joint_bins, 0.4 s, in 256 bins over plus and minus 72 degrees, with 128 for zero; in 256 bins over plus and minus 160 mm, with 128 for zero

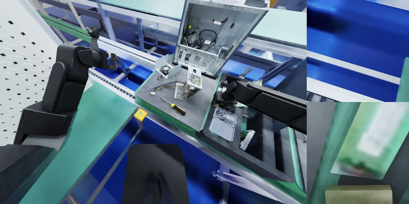R joints -36 60 61 -99 -79 -47 66, 482 -381 5, 4 0 -100, -24 -97 -1, 41. L joints 29 -33 -17 110 38 13 -74, 618 242 213, 75 -20 -63, -26 -97 1, 93. Torso joints 31. Base. Camera 218 24 485, 51 -1 -86, 0 -100 0

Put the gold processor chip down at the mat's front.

120 133 128 119 128 124 139 56 128 127 127 129 129 128 128 240 128 128 128 128
